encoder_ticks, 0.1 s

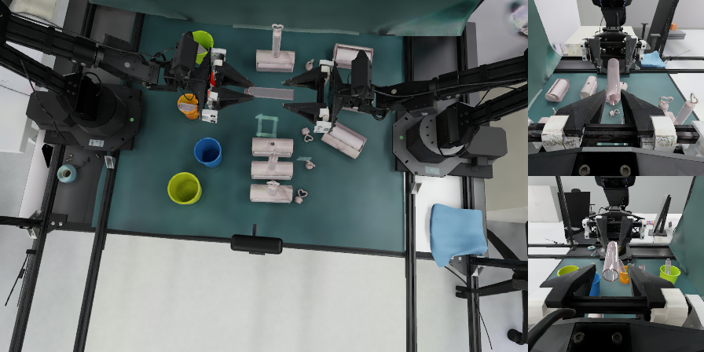R joints 1 -14 55 1 -40 -2, -1 -44 256, 0 100 -1, 100 0 0, 45. L joints 1 -18 51 5 -26 -4, -1 41 257, -2 -99 -14, -100 2 0, 19. Camera -315 -9 901, 20 1 -98, 8 -100 1
2060,1883,2671,2059,1594,2029,45,2061,1842,2631,2105,1755,2001,19

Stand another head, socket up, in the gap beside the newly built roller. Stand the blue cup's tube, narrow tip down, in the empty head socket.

2060,1883,2670,2059,1594,2029,40,2061,1842,2631,2105,1755,2001,0
